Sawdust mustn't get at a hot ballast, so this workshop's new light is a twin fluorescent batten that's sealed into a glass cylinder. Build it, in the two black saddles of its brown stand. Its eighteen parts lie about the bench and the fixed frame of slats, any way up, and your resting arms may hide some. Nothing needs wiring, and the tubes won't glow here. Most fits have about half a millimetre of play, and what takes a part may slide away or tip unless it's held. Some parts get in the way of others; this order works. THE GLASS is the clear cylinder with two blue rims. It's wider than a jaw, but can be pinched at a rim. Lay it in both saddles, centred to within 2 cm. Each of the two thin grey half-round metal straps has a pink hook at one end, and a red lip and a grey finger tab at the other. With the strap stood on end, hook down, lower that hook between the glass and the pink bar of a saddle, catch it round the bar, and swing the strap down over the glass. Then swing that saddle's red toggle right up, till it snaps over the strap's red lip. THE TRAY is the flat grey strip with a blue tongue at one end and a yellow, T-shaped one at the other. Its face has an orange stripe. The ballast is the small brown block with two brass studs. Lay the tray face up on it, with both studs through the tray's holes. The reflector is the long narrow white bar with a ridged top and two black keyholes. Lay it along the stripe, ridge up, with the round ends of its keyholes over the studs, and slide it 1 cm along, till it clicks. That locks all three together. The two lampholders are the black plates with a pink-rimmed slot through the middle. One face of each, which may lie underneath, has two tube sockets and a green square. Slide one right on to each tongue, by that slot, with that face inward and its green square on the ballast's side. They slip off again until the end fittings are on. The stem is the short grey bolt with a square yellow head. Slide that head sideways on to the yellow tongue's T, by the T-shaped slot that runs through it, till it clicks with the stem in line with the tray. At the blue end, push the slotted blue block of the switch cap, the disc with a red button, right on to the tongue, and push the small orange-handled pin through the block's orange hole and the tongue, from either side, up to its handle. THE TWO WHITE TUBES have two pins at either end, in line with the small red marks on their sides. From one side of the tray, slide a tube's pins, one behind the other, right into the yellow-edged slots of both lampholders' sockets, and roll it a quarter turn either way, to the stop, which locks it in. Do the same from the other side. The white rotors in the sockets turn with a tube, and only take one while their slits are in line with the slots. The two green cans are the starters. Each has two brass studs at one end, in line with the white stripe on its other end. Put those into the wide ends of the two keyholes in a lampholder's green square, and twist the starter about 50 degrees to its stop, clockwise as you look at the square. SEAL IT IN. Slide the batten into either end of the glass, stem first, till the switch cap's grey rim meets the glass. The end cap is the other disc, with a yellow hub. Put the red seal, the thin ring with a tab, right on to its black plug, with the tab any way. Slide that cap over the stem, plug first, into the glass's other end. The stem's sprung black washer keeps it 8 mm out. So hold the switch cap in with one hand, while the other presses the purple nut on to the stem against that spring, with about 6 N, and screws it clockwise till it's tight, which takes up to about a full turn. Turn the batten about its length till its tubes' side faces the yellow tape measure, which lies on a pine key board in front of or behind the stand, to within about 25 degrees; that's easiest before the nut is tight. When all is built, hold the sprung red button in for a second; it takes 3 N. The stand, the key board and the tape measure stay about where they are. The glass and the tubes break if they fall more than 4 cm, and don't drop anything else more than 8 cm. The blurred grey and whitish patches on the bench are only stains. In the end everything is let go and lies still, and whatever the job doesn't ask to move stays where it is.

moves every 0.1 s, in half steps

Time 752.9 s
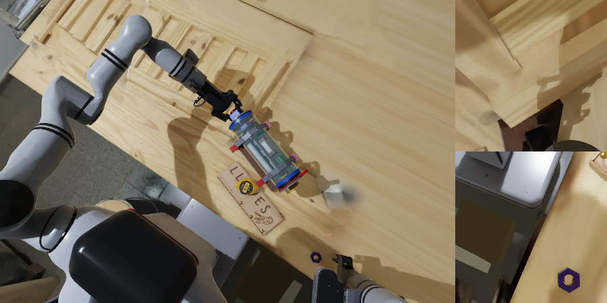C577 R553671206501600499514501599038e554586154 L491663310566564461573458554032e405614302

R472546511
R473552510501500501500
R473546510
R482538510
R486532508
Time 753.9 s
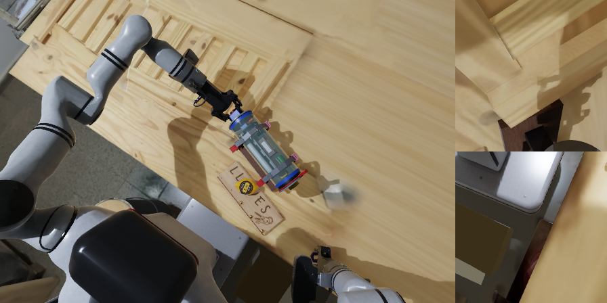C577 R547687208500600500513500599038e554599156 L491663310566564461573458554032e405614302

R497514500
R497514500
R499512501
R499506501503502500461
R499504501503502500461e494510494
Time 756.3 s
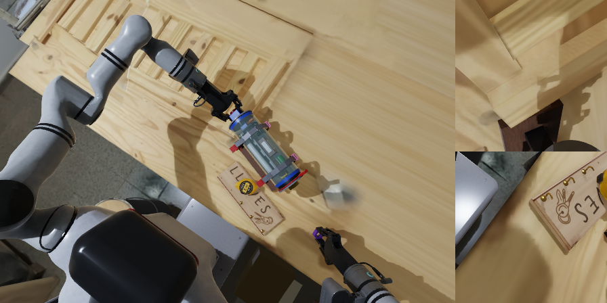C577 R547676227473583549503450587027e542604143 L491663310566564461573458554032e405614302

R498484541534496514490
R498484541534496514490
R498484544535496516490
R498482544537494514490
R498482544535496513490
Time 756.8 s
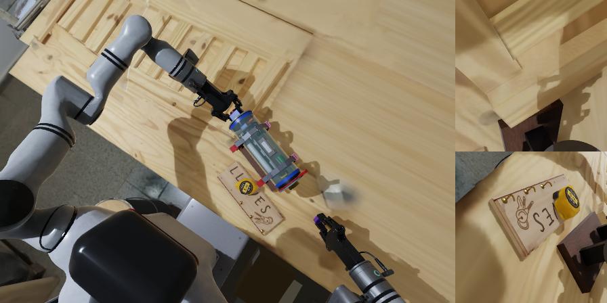C577 R547672237461560570505426567027e539616147 L491663310566564461573458554032e405614302

R497482545535496513490
R498480544535496513490
R498480544535496513490
R498482541534498512490
R498484535527498510490
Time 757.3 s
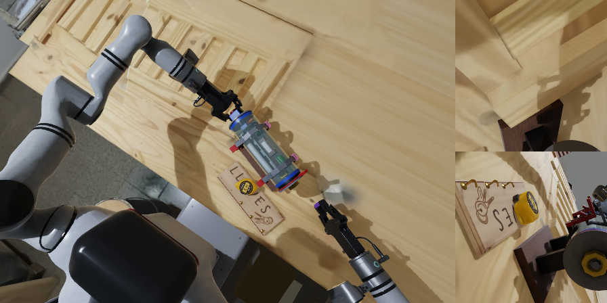C577 R546668247454533582511410542027e539625158 L491663310566564461573458554032e405614302

R500486528521498507490
R500490517513500504490
R500492514510500504490
R503492514513500504490
R501492516514500503490
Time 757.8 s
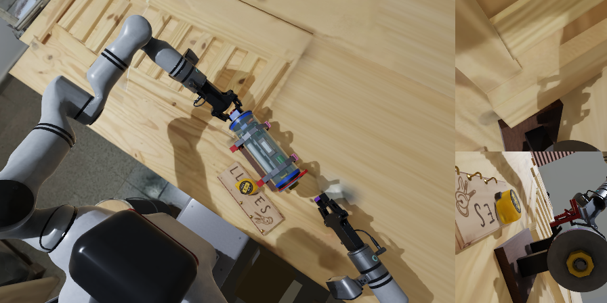C577 R546667252452521585514406531027e541627167 L491663310566564461573458554032e405614302

R500492514513500504490
R501492516513500504490
R501490516511500503490
R500492511507500501490
R501496504
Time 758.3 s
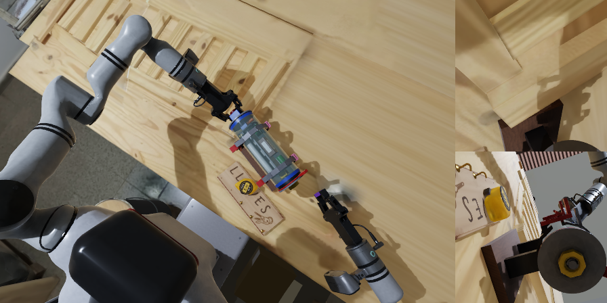C577 R546665254451512586516404523027e543628174 L491663310566564461573458554032e405614302

hold
hold
hold
R476492498504494504490
R455488500510488507490
R459492498510490507490
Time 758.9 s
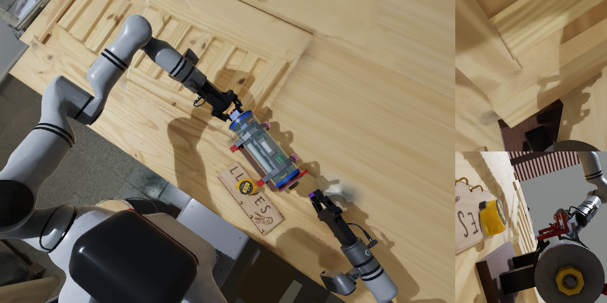C577 R541664254447507584518403519027e543628175 L491663310566564461573458554032e405614302

R466494500506492506490
R469494500504492504490
R472496500504492504490e498504516
R477498500504494504490e501502518
R482496501504496504490
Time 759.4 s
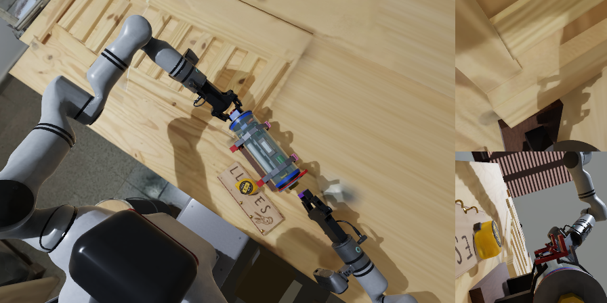C577 R534662254442501581521403516027e542630178 L491663310566564461573458554032e405614302

R490498501
R493500504
R491500508
R490502510
R491502508
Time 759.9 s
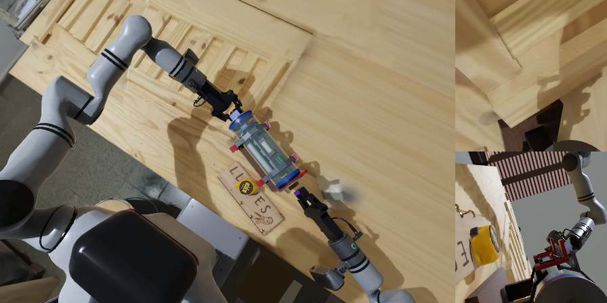C577 R532662256441500581521404516027e540631178 L491663310566564461573458554032e405614302

R494500506
hold
Re506496509
Re506496509
Re506496509
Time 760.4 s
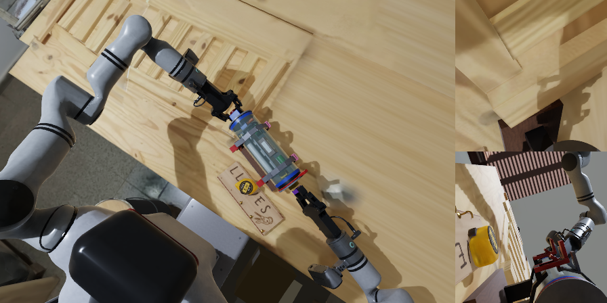C577 R531662256441500581521404515027e539632177 L491663310566564461573458554032e405614302

Re507496510
R499502501501498499490e506496509
R497502503e504498510
R497500506
R494500506
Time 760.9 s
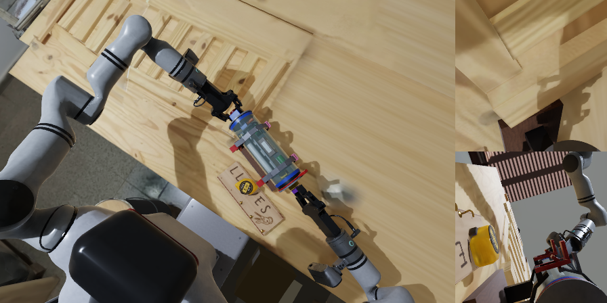C577 R530662257440500580521403515027e540632178 L491663310566564461573458554032e405614302

R494502506
R497502503
R499502504
R500500500
hold
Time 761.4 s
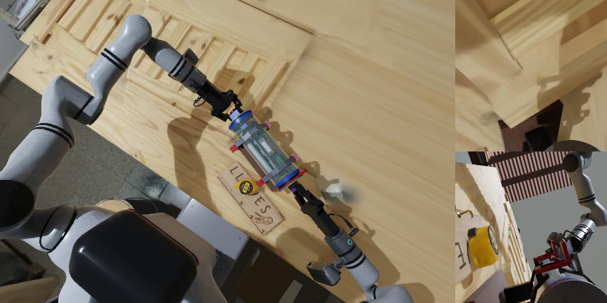C577 R530662258440500580521403515027e539632177 L491663310566564461573458554032e404614302

hold
hold
hold
R499500499504500493490
R496500501511500486490
R494500506513500485490
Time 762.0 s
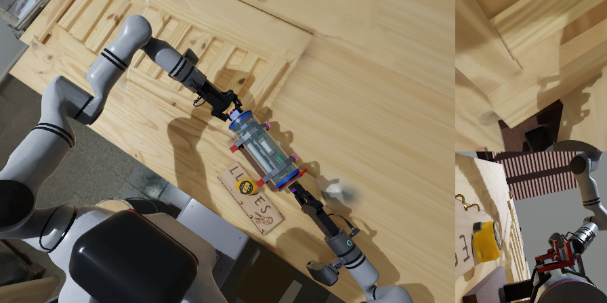C577 R530662258440500580515402511027e539632177 L491663310566564461573458554032e404614302

R494498506511500486490
R497498506510500485490
R500498506511500483490 L503498497
R500498506513500485490 L503498497
R501500507513500485490 L503498497
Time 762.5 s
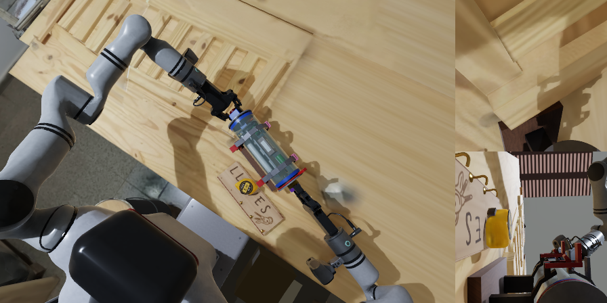C577 R529662258440500580499400499027e538633176 L491663310566564461573458554032e404614302

R501500507513500485490 L503498497
R500502506511500486490 L503498497
R499502504511500486490 L503498497
R497502506513500485490 L503498497
R496502504511500483490 L503498497
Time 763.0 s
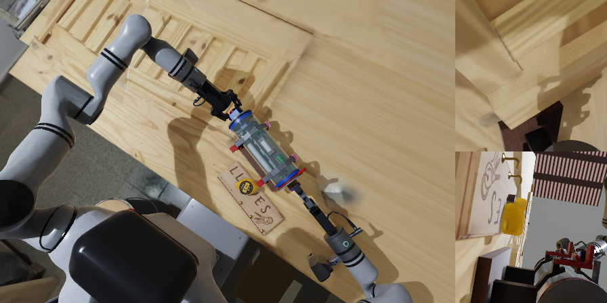C577 R529662259440500580484402488027e538633178 L491663310566564461573458554032e404614302

R496502504510500485490 L503498497
R496502501513500485490 L503498497
R496502501513500485490 L503498497
R496502501510500485490 L503498497
R493500501510500485490 L503498497
